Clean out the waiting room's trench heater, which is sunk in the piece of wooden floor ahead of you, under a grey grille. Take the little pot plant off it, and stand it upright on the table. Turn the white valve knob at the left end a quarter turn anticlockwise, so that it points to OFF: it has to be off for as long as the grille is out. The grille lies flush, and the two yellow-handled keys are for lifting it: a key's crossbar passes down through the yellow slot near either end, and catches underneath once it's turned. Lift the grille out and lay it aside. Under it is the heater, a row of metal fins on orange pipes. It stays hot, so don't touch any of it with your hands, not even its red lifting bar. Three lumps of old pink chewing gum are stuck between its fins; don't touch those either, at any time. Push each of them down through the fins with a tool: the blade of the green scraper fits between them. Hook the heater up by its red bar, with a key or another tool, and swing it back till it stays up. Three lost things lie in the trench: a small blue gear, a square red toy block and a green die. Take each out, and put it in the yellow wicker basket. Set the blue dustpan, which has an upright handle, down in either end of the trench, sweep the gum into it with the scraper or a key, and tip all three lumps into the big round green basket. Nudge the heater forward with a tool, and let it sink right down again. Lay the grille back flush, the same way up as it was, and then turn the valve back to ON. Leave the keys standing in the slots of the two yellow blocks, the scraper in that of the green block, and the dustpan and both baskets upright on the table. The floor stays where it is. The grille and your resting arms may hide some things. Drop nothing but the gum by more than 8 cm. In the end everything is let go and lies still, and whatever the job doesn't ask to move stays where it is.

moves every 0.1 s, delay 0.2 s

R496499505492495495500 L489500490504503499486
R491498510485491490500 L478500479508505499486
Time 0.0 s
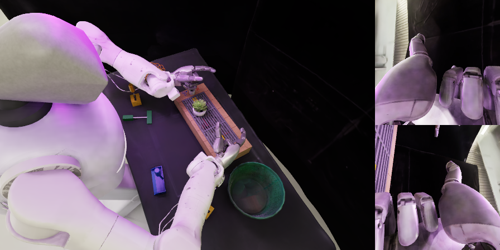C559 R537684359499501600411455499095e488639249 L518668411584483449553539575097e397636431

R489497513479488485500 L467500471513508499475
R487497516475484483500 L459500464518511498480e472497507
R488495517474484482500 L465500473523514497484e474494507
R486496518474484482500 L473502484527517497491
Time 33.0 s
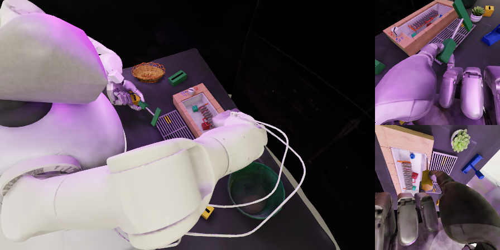C559 R528667341511599506499506400019e487573270 L446688391586515452458574448018e351609433

L500489497502504497490e527462500
L500492498502502498490e522472498
L500496499e513484498
Le505495499
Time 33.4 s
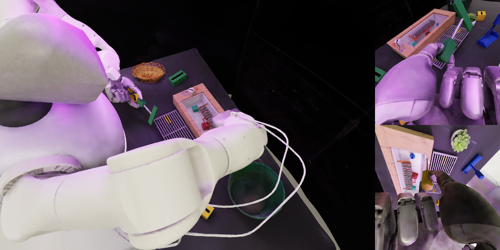C559 R528667341511599506499506400019e487573270 L446682390585512448459578452018e361592434

hold
hold
hold
hold
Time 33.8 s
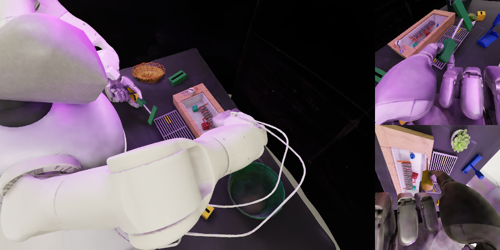C559 R528667341511599506499506400019e487573270 L446682390585512448459578453018e365589434

L508499499507506496490
L515498499513512492490
L521497497519517489490e529489500
L526495495524521486490e537484498
L527493493525522486490
L528492493525522486490
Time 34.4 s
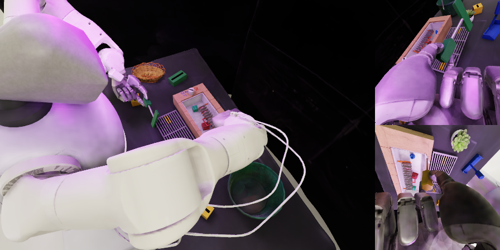C559 R528667341511599506499506400019e487573270 L456680390572516432467594487018e374586433

L529492493525522486490
L529491493525522486490
L530490493525522486490
L532490492525521485490
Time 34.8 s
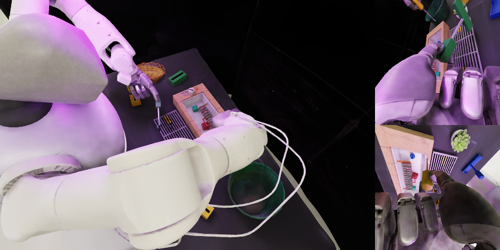C559 R528667341511599506499506400019e487573270 L469676387551531420492595532018e389578429

L534490491525521485490
L535489491525522486490
L537490491525522486490
L540491491525522485490
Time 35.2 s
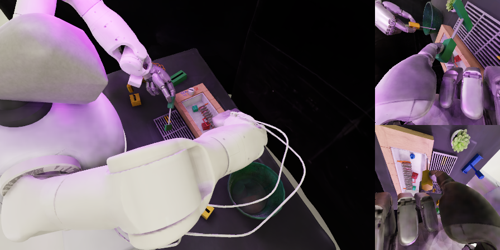C559 R528667341511599506499506400019e487573270 L485671384534552422528574561018e404572420

L544493489524522486490
L547494488524521486490
L550500487524520486490
L553505486522519487490
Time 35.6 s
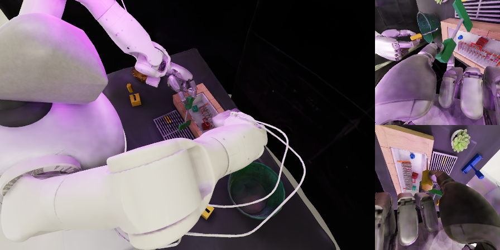C559 R528667341511599506499506400019e487573270 L505666380524573436564538567018e419570407

L548509487518516490490
L543512489515513492490
L534511491511510493490e519526493
L526510492509508495490e513524502
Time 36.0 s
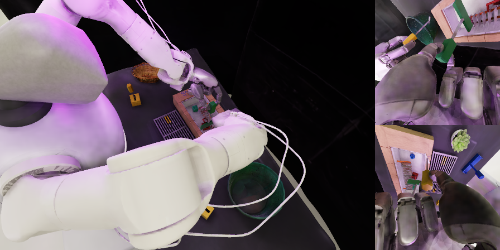C559 R528667341511599506499506400019e487573270 L527669374524585454583507555018e432576395

L514506498504503498490
L502502499
hold
hold
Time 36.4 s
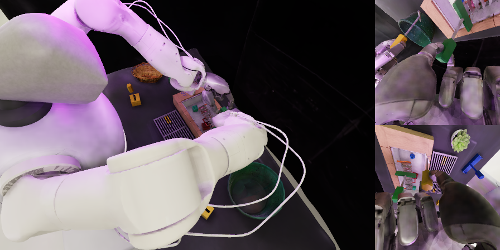C559 R528667341511599506499506400019e487573270 L533671372524587458587500550018e437583394

hold
L501507501
L501515502
L500510501
L500502500e499504506
L501507500e500510509
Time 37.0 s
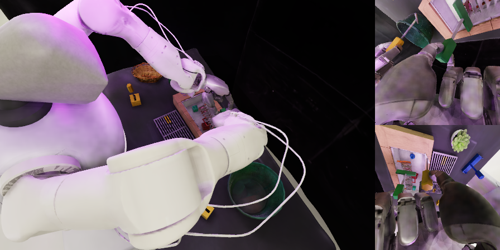C559 R528667341511599506499506400019e487573270 L533675372524587458586500550018e438586395

L500516501
L500517500
L500514500
L500507500e500509507
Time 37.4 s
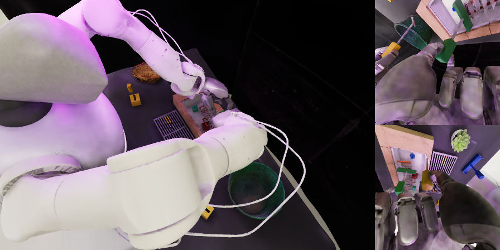C559 R528667341511599506499506400019e487573270 L534680372524587458586500550018e438589397

L500502500e498505507
L500493501
L500486500
L501483501
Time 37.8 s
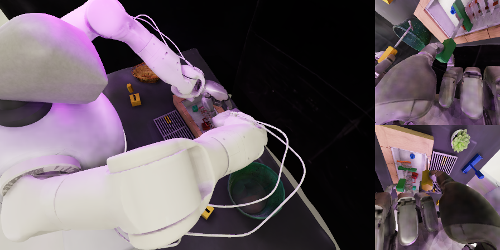C559 R528667341511599506499506400019e487573270 L533681372524587458587500550018e438591398

L501484501e493493508
L492491516e488496518
L483498531
L477500543
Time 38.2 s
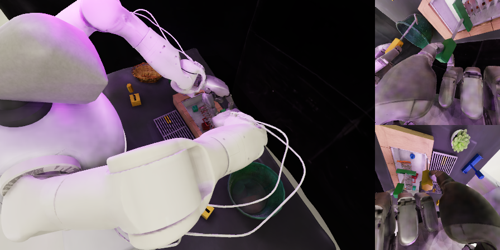C559 R528667341511599506499506400019e487573270 L532675375524588458587500550018e434587402

L473500551
L477499546
L481499537
L489500519
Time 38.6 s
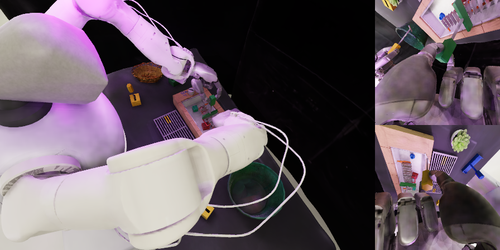C559 R528667341511599506499506400019e487573270 L522675394524587458587500550018e427585411

L498500504
L500507500
L500515500
L500516500
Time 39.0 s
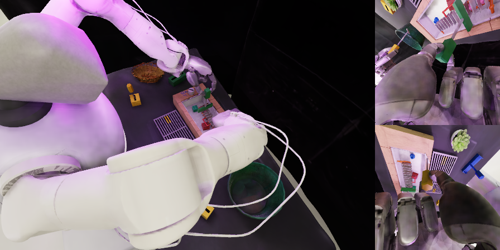C559 R528667341511599506499506400019e487573270 L519676399524587458586500550018e424585414

L500514500
L500508500
L500503500
L500493500
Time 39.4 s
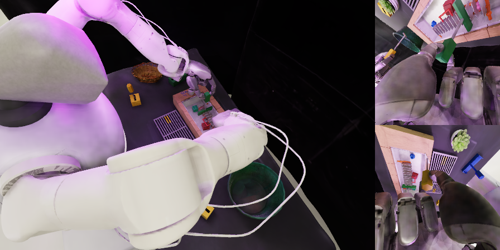C559 R528667341511599506499506400019e487573270 L519682399524587458586500550018e426588414

L500486500
L501483501
L500483501
L497491506
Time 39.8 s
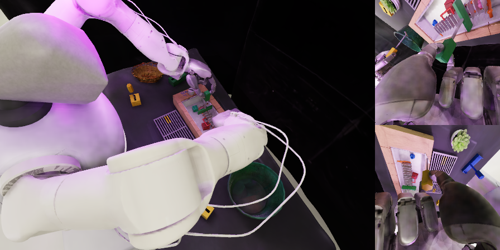C559 R528667341511599506499506400019e487573270 L519677399524587458587500550018e424586415

L494498512
L492501514
L492501514
L496500508
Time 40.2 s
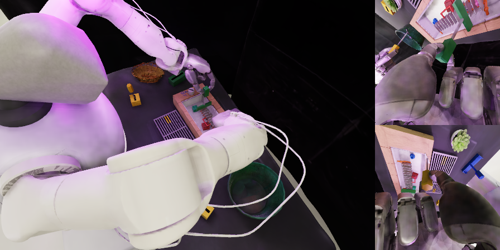C559 R528667341511599506499506400019e487573270 L517675403524587458587500550018e422584416

hold
L500508500
L500515500
L500516500
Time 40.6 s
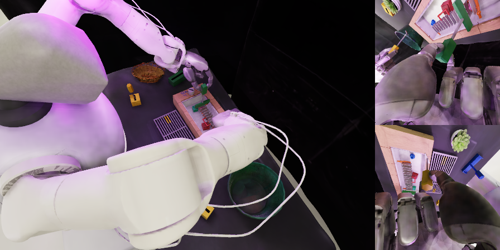C559 R528667341511599506499506400019e487573270 L516676405525587458586500550018e421585417

L500514500
L500508499e505503496
L500503500e504499496
L501492500
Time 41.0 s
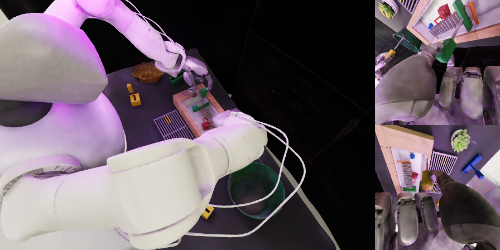C559 R528667341511599506499506400019e487573270 L516682405524587458586500550018e423588417

L500485500
L500483501
L500484501
L494488512
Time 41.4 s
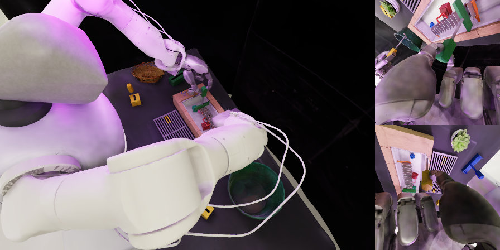C559 R528667341511599506499506400019e487573270 L516677405524587458587500550018e422585416

L487491524
L485492528
L485492527
L492496515
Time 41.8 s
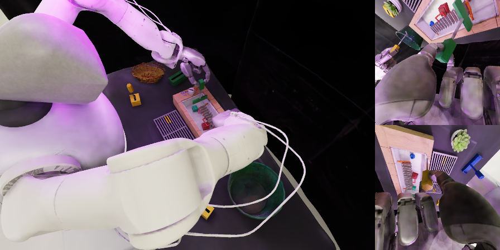C559 R528667341511599506499506400019e487573270 L511672413524587458587500550017e418582418

L499499504
hold
hold
hold
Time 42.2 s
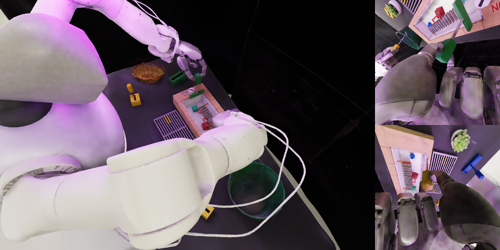C559 R528667341511599506499506400019e487573272 L509671417524587458586500550017e413580420

R493504514500498499490 L496490506500499499490
R486507528501496497490 L492479513500498499490
R479511543502494496490 L486471525500496500490
R475514554502493495490 L481468534500495500490
R473515556502493495490 L478488541500494499490
R473515555502493495490 L475509545500494500490
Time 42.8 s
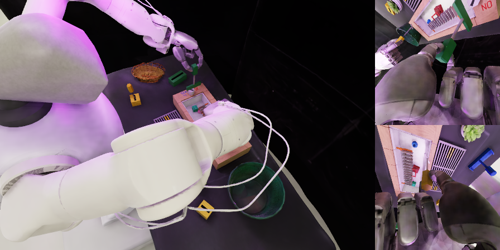C559 R520671359516598509508508401019e487575282 L503660427527587459584500555017e406577422

R478512544502494496490 L475522544500494500490
R483510534501495497490e501514519 L476529541500494500490
R491505518500497498490e504511506 L476532540500494500490
R498501503 L477531539501494500490
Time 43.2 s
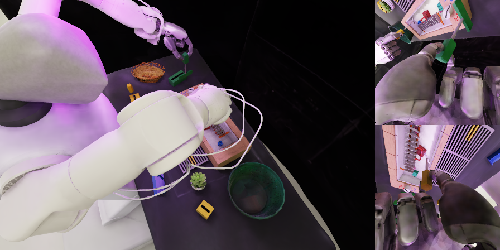C559 R510677379522597514518510402019e486579294 L493668446531587462578499562017e400581427

L482525531500495500490
L487519523500496500490
L493510512
L498502502e496504503
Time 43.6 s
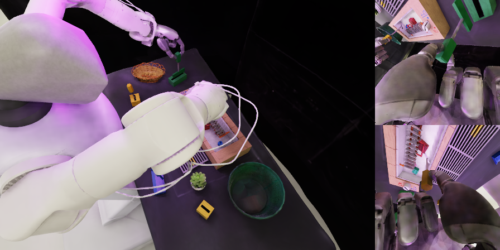C559 R509677380522597514518510402019e487581296 L485679460534588465573499568017e398588431

hold
hold
hold
hold
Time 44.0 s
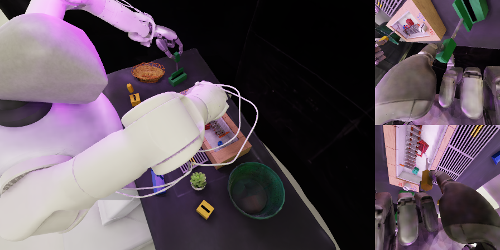C559 R509677379522597513518510402019e487582296 L484680461534588465573499568017e397590432

R500512500 L499504502
R500523501 L499508503
R499525501499501500490 L499506501
R500525501
R500515500e506514498 L500508500e496510504
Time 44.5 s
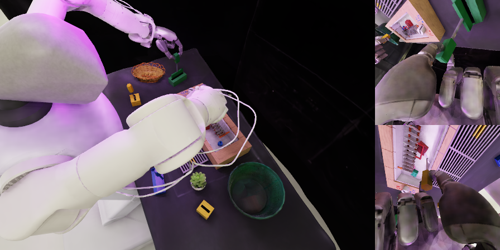C559 R510684380522597513517509402019e488585297 L484682461534588465573499568017e397592433

R499503500e506508493 L500515501e498516505
R507499504 L499520501
R513499507 L500521500
R509493505 L500512500
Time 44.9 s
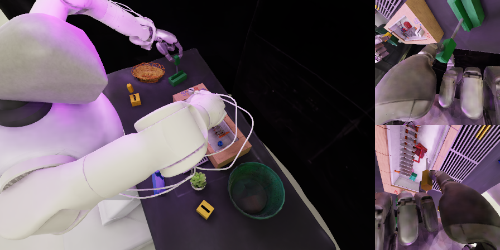C559 R511688380522597512517509402019e490589297 L484687461534588465573499568017e397595434

R505487503 L500502500
R506483504
R507483504e502499494 Le494504503
R510484505500503500490e503500493 Le493505503
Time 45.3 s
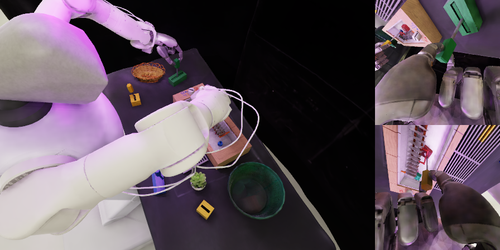C559 R514684382522597512517508402019e490590298 L484690461534588465573499568017e398598434

R511486505501507500490
R512488507501508501490
R514489508501509501490
R515492509501509502490
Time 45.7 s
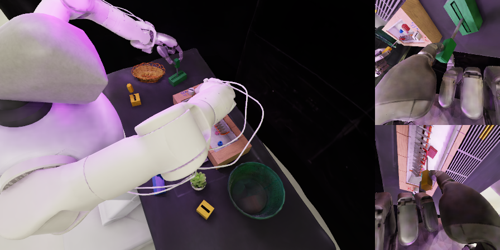C559 R519677385522597511509509401019e490590296 L484690461534588465573499568017e397599435

R517494510500510503490
R517498510499510503490
R518500510499509503490 Le495505502
R516502509499508503490e502520508 Le494505503
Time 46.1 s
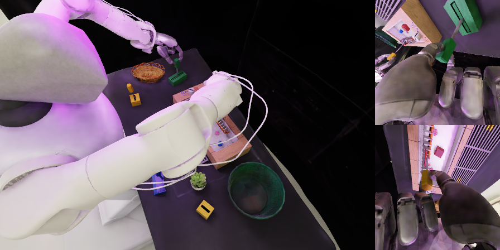C559 R527674389521598508493509401019e490593299 L484690461534588465573499568017e396599435

R515504509499508503490e501522508
R508504505500505502490
R500501502
R494499497
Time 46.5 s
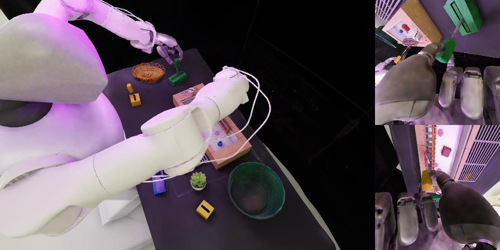C559 R533675392518598505482508402019e491599302 L484690461534588465573499568017e395600436

R488499494
R488492485
R487487476
R490487477
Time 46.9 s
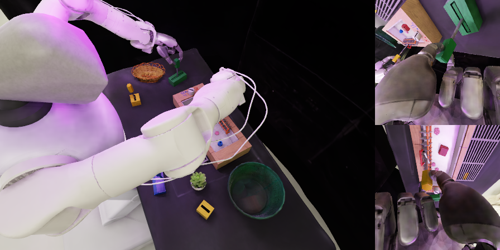C559 R529674388517598505483508402019e491595298 L484690461534588465573499568017e395600436

R492489481
R496493490
R500498498 Le496504502
Le496504502
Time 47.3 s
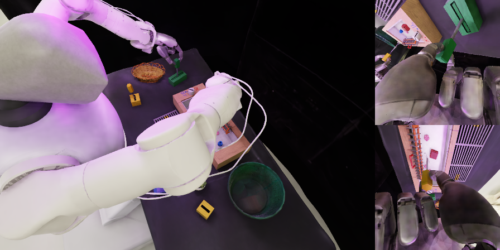C559 R525670381517598505482508402019e492588289 L484690461534588465573499568017e395600436

hold
hold
hold
R484507499500490498490
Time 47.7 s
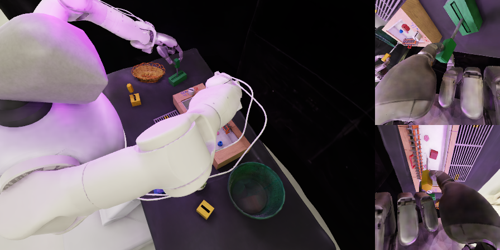C559 R525670381517598505482508402019e492587289 L484690461534588465573499568017e394601436

R469513498500480496490
R466515498500478495490
R466515498500478495490
R480508499500487498490
R496502500
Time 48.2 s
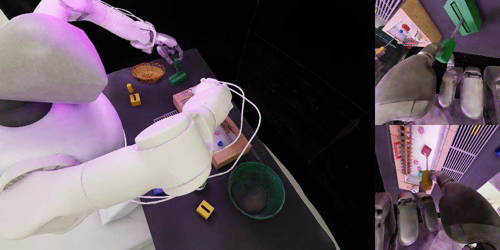C559 R511676380522597512515508402019e492587289 L484690461534588465573499568017e394601436

hold
hold
hold
R499511500
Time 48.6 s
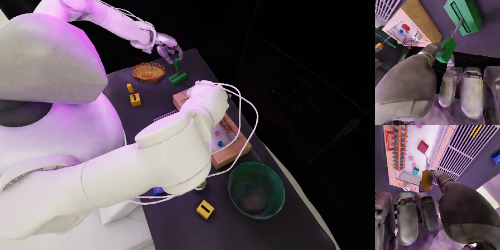C559 R510677380522597512518508402019e492588290 L484690461534588465573499568017e394601436

R500522500500500499490
R500525500
R499525500
R500514500
R500503500
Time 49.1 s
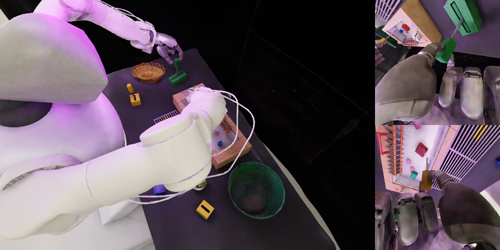C559 R510687380523597512518508402019e492591292 L484690461534588465573499568017e394601436

R507499504
R513499508
R509493506
R505486503
